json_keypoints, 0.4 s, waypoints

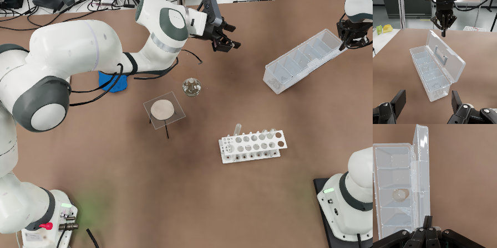R 492 -570 238, -1 1 -100, -85 -52 0, 0. L 489 -162 324, 9 -86 -50, -99 -11 0, 70. Camera -214 28 1117, 44 -1 -90, -6 -100 -2
{"right": {"points": [492.4, -571.2, 357.5, 500.1, -564.9, 237.5, 483.0, -575.3, 237.6]}, "left": {"points": [478.0, -58.8, 384.2, 444.8, -166.7, 323.8, 533.9, -157.0, 323.9]}}

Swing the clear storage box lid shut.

{"right": {"points": [466.2, -578.2, 317.5, 474.5, -573.4, 197.5, 457.5, -584.0, 197.6]}, "left": {"points": [477.3, -58.2, 384.3, 443.9, -166.1, 323.7, 533.2, -156.3, 323.8]}}
